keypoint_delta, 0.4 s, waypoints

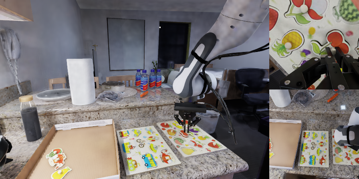R 278 385 630, 4 100 0, -94 4 33, 12. Camera 413, 0 25 97, 100 0 0

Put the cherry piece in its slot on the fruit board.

R499502501491501503514500495
